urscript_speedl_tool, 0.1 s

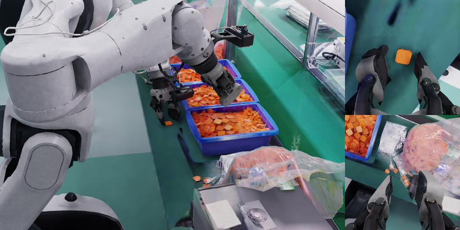R 127 487 925, 49 82 29, 51 0 -86, 36. L -17 774 1289, 21 94 -28, -81 1 -58, 35. Camera 787, 0 51 86, 100 0 0

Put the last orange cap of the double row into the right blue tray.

speedl(in_tool([0.000, 0.000, 0.000, 0.00, 0.00, 0.00]), a=5) # right
rq_move(176) # right
speedl(in_tool([0.000, 0.000, 0.000, -0.03, -0.01, 0.05]), a=5) # left
rq_move(255) # left
